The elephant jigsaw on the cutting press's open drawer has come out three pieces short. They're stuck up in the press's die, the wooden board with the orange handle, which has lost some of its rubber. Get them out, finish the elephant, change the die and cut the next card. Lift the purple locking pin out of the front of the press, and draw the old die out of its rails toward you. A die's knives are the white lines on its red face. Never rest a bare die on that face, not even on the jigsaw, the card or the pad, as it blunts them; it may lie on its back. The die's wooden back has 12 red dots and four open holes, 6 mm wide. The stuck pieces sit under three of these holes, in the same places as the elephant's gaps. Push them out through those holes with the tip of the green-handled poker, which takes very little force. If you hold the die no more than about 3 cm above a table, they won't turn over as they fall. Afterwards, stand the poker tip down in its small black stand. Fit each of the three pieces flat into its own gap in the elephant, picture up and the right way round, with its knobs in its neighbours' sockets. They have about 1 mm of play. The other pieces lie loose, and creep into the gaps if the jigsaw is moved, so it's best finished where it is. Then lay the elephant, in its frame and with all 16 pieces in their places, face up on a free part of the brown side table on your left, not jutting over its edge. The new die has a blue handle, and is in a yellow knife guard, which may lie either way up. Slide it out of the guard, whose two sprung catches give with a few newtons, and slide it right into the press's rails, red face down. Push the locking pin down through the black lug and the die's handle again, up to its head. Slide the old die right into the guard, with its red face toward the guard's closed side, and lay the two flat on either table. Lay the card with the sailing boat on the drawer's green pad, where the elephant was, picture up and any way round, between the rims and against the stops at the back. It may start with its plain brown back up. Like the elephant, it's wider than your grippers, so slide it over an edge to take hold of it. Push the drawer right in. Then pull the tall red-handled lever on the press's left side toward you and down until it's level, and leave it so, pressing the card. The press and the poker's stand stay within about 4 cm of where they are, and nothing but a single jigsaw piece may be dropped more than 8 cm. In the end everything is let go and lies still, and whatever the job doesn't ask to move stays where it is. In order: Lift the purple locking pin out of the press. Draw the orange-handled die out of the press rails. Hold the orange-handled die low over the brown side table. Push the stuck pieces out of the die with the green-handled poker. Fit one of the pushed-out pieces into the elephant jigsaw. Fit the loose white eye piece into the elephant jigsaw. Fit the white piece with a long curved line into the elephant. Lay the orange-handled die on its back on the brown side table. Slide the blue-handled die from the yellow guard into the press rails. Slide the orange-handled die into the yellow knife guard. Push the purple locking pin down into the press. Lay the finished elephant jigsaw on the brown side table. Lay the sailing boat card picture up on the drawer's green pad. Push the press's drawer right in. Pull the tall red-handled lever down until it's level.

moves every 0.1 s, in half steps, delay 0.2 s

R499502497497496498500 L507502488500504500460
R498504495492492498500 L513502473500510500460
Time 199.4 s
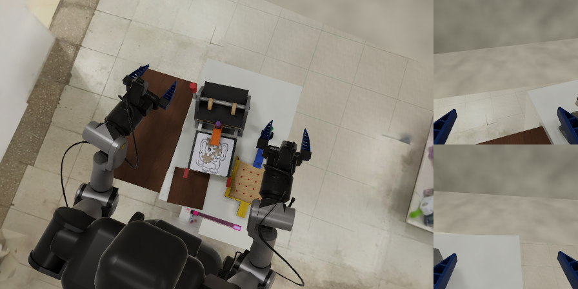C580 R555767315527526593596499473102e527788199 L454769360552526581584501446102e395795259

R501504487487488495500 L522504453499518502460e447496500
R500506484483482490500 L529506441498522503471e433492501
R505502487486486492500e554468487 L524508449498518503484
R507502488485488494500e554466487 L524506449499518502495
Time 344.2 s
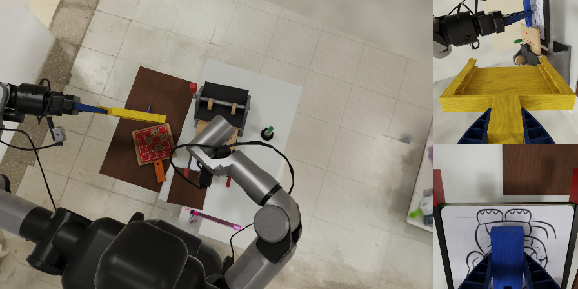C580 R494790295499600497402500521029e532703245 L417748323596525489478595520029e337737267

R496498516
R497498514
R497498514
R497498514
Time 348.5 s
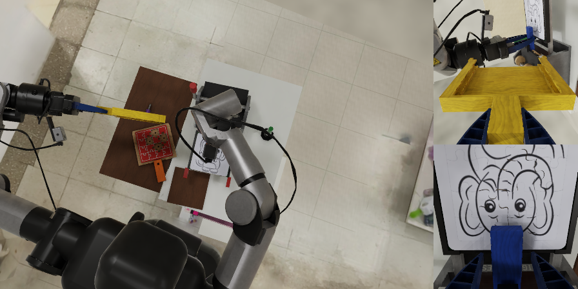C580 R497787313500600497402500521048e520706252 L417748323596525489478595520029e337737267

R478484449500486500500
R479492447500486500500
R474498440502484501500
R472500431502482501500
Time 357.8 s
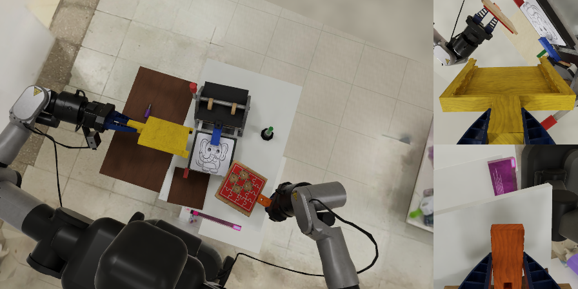C580 R541786254474596495454483413029e564707193 L440756312595517472505576565029e343745274

R507500499 L551512474527518488490
L551512474529518489490
L551514474529518489490
L551512474527518488490
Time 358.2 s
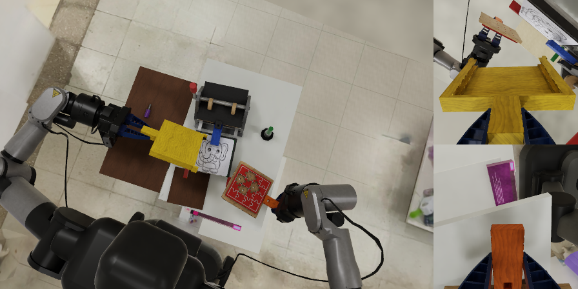C580 R544786254473596494453481414029e564707193 L451760307592517464520559578029e349753278

L551514474527516488490e549550519
L551512476527516490490e551550515
L544506479524514490490
L533504486518510492490
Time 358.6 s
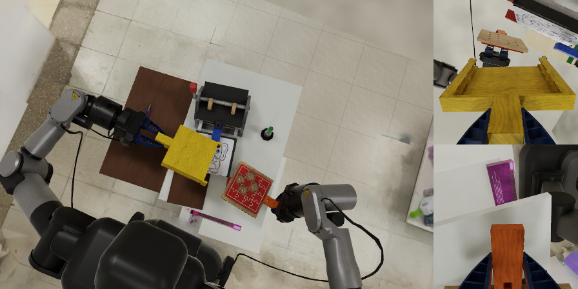C580 R543786254472596494454481413029e564707193 L461764301588518457533540585029e357760282

L526506487513508493490
L523506488512508495490
L519504490512508495490e529522505
L516502493509506496490e529524502
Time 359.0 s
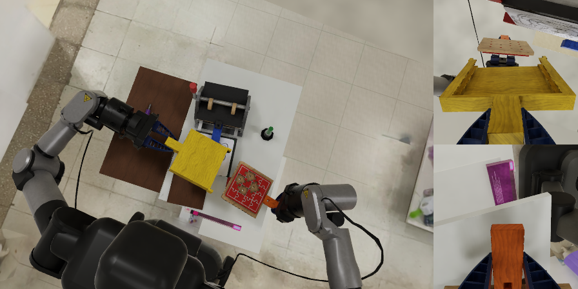C580 R543786254472596494454481413029e564707193 L467765299586519453540529587029e363764284

L516498495507504495490
L511498497504502498490
L512502495505504498490
L513504493508504498490
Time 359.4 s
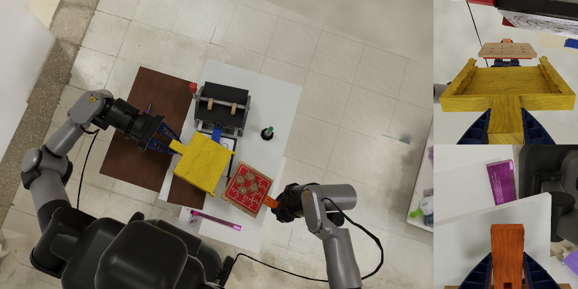C580 R543786254472596494454481413029e564707193 L469766297585520452544523587029e367767285

L513502493506504497490
L508500498
L503498499e510510499
Le508508498
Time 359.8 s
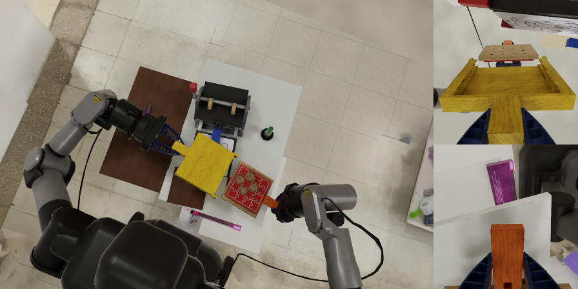C580 R543786254472596494454481413029e564707193 L471767296584520451546519587029e369768285

hold
hold
hold
R495500502 L506500497
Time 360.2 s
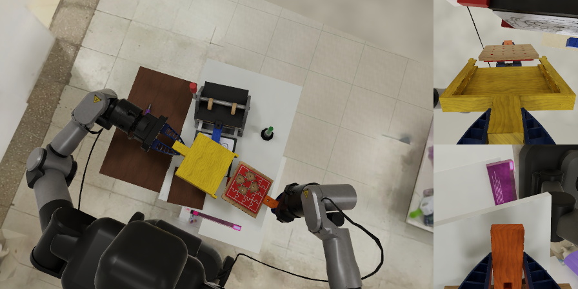C580 R543786254472596494454481413029e564707193 L471766296584521450546519587029e370768285

R489498503 L510502494
R486498504501498498490 L510502494
R487498507 L511502493
R489496507 L513502493
R491496508 L511502493
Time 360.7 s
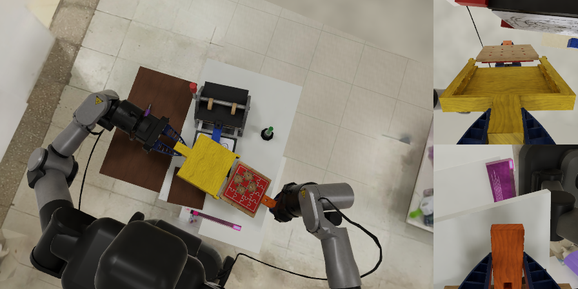C580 R541786254473596494454481413029e564707194 L473767295584521451546519587029e370769285

R489498507 L511502493
R487498507 L513502493
R487498507 L511502493
R488496509 L511500493
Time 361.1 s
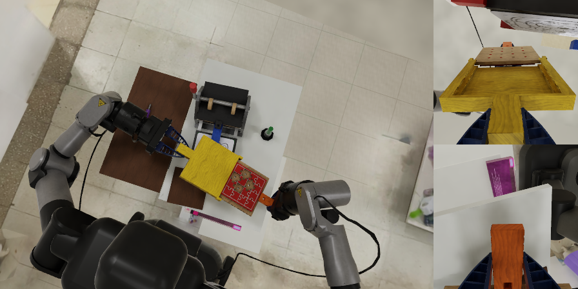C580 R539785255473596493454481413029e564707195 L475768294584521451546519587029e371770285

R488496509502498501490 L513500493e514512496
R490498510 L511500493e514512496
R490498510 L510500494
R487496511502498501490 L510500494
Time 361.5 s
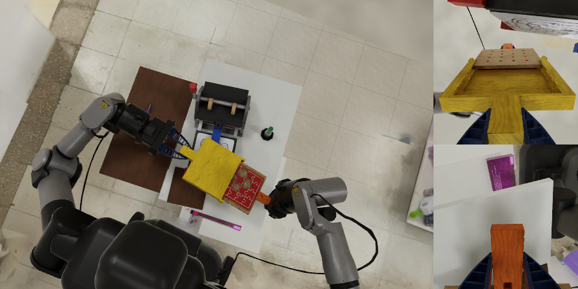C580 R537785257473596494455482413029e564707196 L477768293584521450546519587029e373771285

R490496510 L510500494
R488496509 L513502493
R488496509 L513502493
R489496507 L511502493
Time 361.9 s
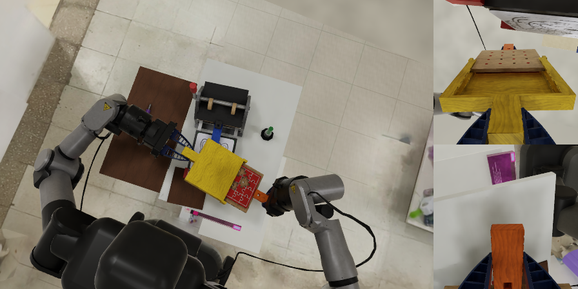C580 R535784259472596494456482412029e564707198 L479768292584521451546519587029e374772284

R487496507 L511502493
R486496508e494488510 L513502493
R486496508e494488510 L511500493
R489498507 L511502493
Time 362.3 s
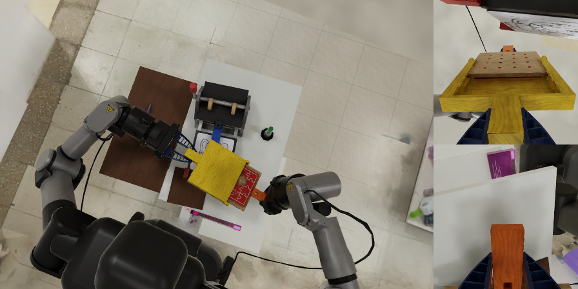C580 R533783260472596494455482412029e564707200 L481769291584520451546519587029e375773284

R486498508 L513502493
R487498507 L511502493
R487496507 L511500493
R487496507 L512500491
